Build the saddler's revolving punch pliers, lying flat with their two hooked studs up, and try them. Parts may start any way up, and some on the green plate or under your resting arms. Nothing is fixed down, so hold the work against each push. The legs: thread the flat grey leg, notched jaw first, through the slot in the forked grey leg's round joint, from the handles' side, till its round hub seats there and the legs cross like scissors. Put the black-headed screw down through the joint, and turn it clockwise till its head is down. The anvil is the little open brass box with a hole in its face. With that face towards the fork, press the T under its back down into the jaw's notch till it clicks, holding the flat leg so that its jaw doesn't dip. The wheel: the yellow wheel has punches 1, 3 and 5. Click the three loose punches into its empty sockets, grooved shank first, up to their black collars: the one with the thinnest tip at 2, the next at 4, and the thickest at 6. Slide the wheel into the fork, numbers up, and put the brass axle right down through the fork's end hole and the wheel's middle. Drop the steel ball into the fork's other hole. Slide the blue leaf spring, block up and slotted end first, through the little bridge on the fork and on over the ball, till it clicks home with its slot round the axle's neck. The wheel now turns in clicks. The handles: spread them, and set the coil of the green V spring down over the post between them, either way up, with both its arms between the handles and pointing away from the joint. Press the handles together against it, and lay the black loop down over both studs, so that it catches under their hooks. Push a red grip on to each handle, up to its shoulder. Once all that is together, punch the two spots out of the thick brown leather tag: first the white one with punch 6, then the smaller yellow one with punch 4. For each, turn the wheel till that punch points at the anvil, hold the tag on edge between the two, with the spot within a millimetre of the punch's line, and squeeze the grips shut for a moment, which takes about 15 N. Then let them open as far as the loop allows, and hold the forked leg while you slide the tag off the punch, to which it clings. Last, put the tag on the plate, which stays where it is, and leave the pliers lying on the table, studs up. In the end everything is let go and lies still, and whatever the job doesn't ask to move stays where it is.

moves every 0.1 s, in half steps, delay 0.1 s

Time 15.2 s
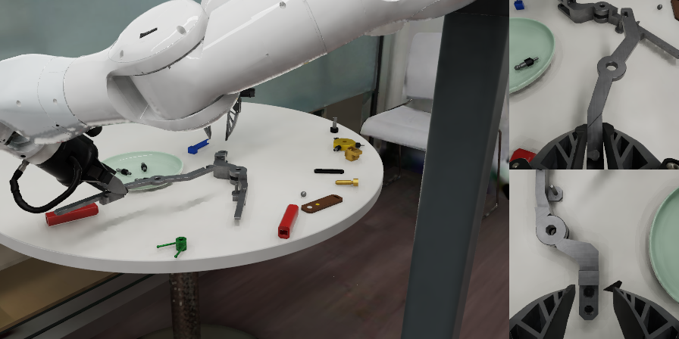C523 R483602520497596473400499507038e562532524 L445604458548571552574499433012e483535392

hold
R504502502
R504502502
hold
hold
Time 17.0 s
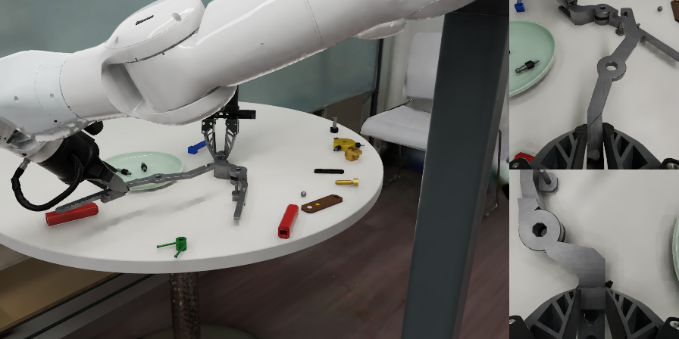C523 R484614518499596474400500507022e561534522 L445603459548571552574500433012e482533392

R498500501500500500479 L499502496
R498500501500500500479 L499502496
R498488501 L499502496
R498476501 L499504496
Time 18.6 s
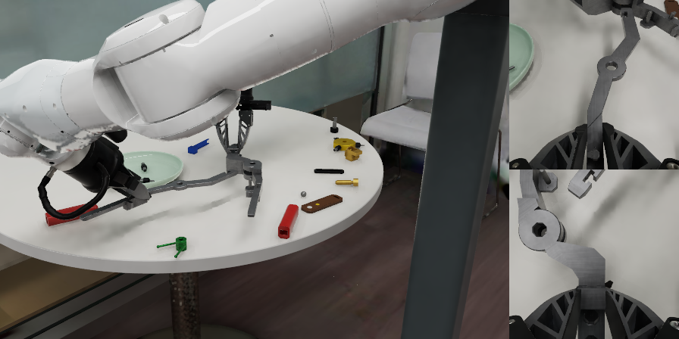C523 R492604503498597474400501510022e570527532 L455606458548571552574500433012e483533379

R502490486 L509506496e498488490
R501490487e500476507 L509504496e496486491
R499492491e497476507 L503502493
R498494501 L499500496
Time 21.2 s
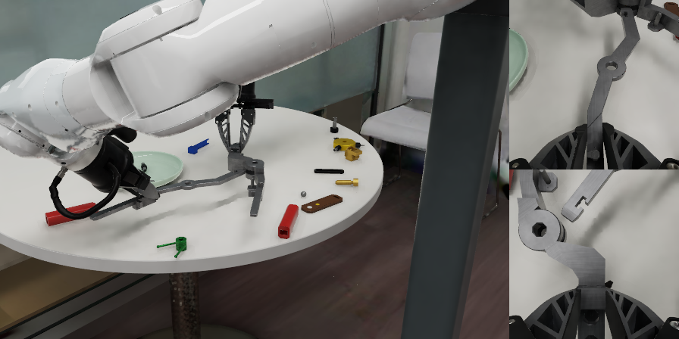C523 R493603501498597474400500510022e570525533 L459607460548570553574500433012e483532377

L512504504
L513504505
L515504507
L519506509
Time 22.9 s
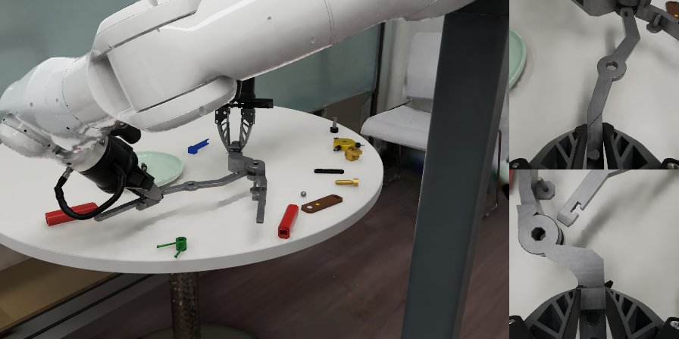C523 R492603501498596474400500510023e570525533 L459607460547571552575500434012e482530377

L491500494499502498490
L493500493
L492500496
hold
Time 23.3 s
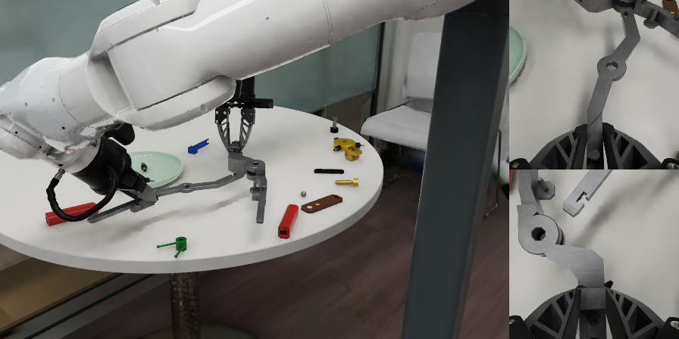C523 R492603501498596474400500510023e570525533 L457607458548571552574499433012e482530378

hold
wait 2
L503504500504498499490
L507508500507496500490
L509510496
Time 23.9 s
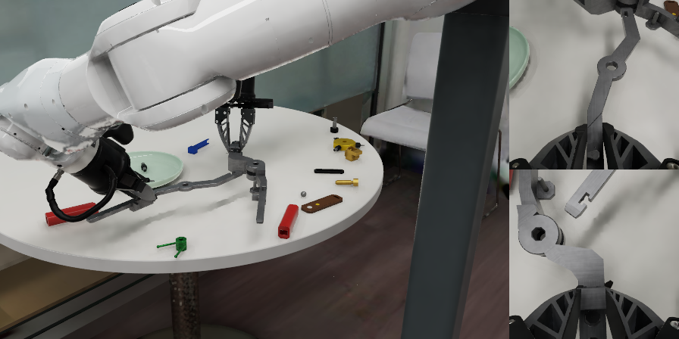C523 R492603501498596474400500510023e570525533 L457608459547570554575501434012e482531377

L510510493504496499490
L509510496507494500490
L510512493
L510506500
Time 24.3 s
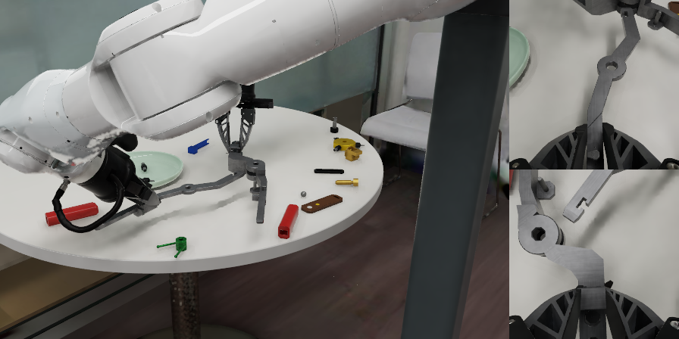C523 R492603501498596474400500510023e570525533 L459609458545568558577503436012e483532374

L512502506
L511502505
L511504505
L512504506
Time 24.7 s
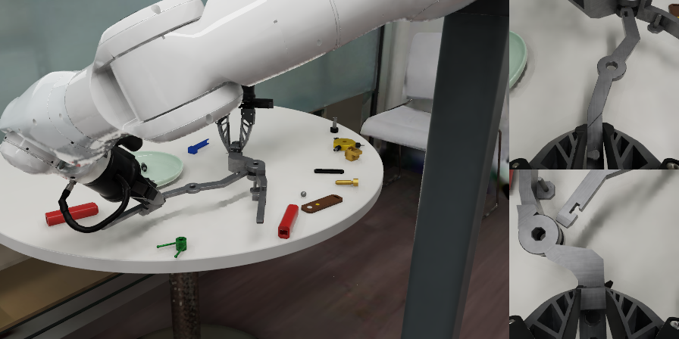C523 R493603501498597474400500510023e570525533 L461609460545567558577503436012e484532373

L513504505
L515502507
L517502510
R496498498 L518502512
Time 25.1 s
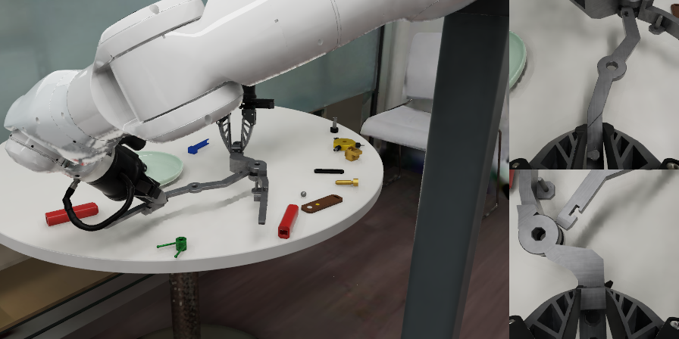C523 R493603502499597475400501509023e570525533 L462609461544568558577503437012e484532373

R495498496 L521502512
R492496496 L523500516
R492496496 L500500500500500500490
R491496494 L500500500
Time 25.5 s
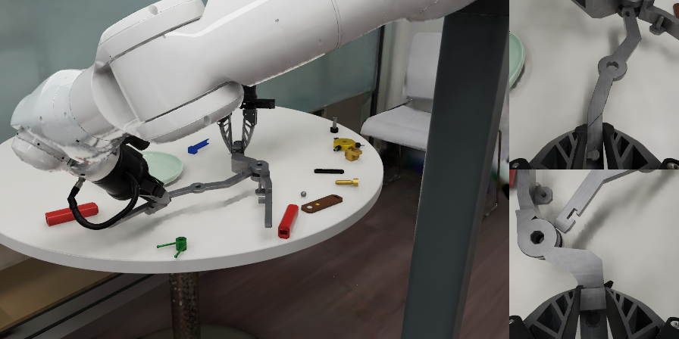C523 R494603502499597475400502510023e570525533 L462610461544569558578503437012e484532372

R492496496
R495496496 L505500504
R495496496 L505500504
R493496497 L499500498
R495496496 L494500492
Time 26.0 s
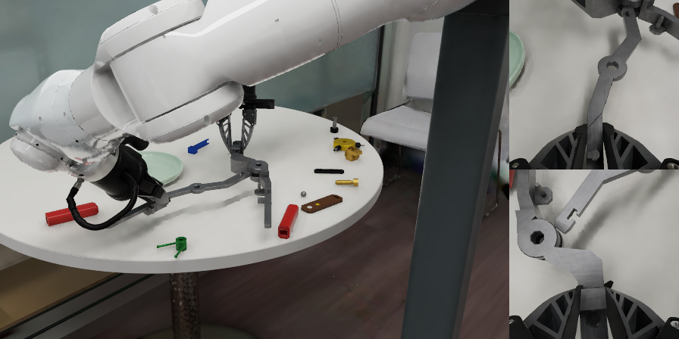C523 R493603501499597474400501510023e570525533 L462610461544569558578503437012e484532372

R495496496 L495500493
R497498500 L491502491
L489500488
L490500490502500499490
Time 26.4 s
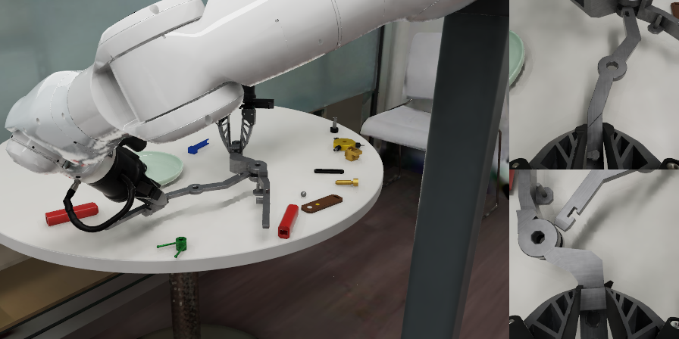C523 R493603501498597474400501509023e570525533 L461610460545568558577503437012e484532373

L489500491
L486502488
L490502490
L494502495
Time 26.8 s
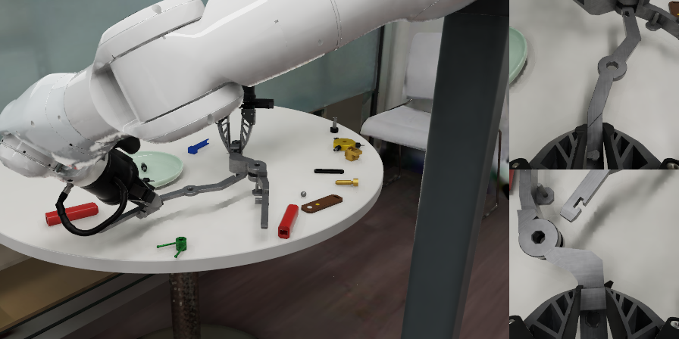C523 R493603501498597474400500509023e570525533 L459610458545568558577503437012e484532373

L496500498
hold
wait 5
L504506499502500499490
L507510500504498499490
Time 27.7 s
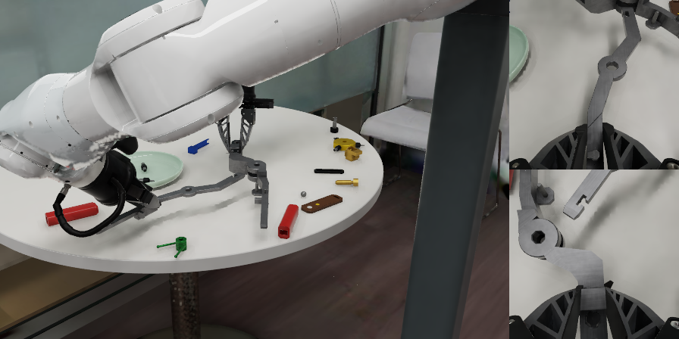C523 R493603501498597474400500510023e570525533 L459609458545567559577504437012e484532373

L507510500
L509510499503498500490
L510510500504496499490
L509510496
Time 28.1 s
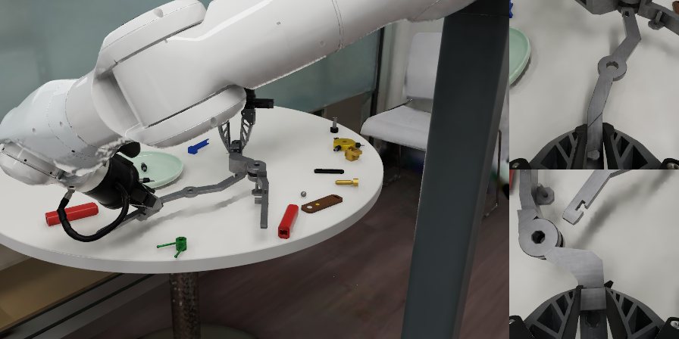C523 R493603501498597474400500510023e570525533 L460611459544565562579506439012e484533372

L507506500
L508502504
L511502505
L511502505
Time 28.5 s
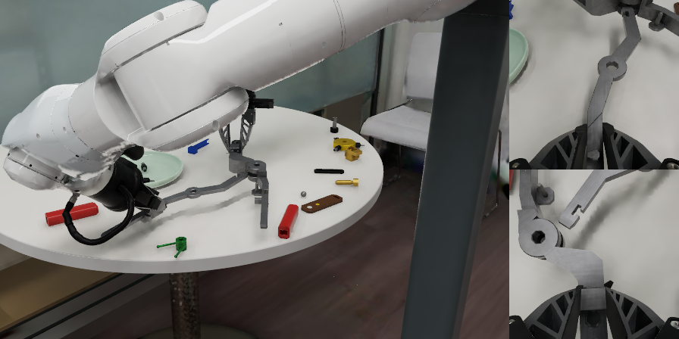C523 R493603501498597474400500510023e570525533 L461611459544565562579506439012e485533371

L511502505
L513502505
L515504507
L519504509
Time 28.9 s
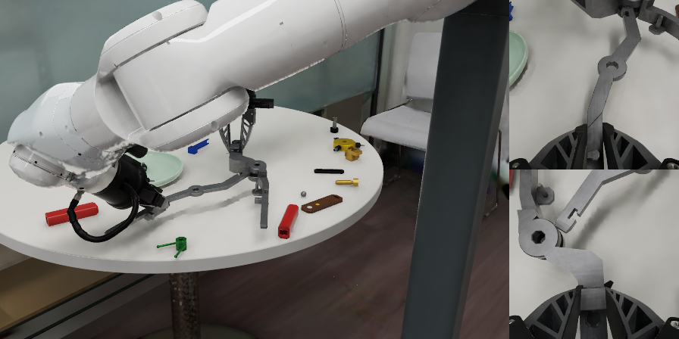C523 R493603502498597474400501510023e570525533 L462611460543565562579506439012e485533371

R498500497 L521502512
R497498495 L521502512
R495498496 L522500514
R494498495 L524498517
